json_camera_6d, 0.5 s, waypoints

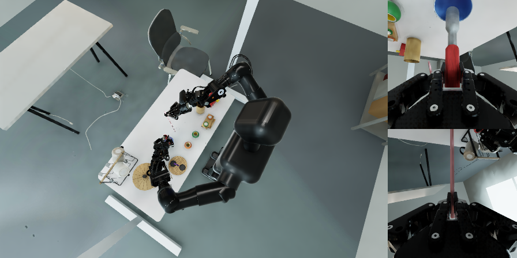R -168 -90 973, -86 28 44, -1 83 -56, 7. L -194 56 1102, 6 -58 81, -100 -7 2, 26. Camera 1297, 0 -30 -95
{"right": {"position": [-0.168, -0.090, 0.973], "rotation": [0.517, 0.484, 0.706, -0.014, 0.830, -0.558], "gripper": 0.007}, "left": {"position": [-0.194, 0.056, 1.102], "rotation": [-0.040, 0.813, 0.580, -0.998, -0.066, 0.024], "gripper": 0.026}}

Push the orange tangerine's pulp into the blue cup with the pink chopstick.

{"right": {"position": [-0.145, -0.130, 1.027], "rotation": [0.549, 0.641, 0.536, -0.221, 0.730, -0.647], "gripper": 0.000}, "left": {"position": [-0.181, 0.038, 1.074], "rotation": [0.125, 0.789, 0.602, -0.986, 0.033, 0.162], "gripper": 0.006}}
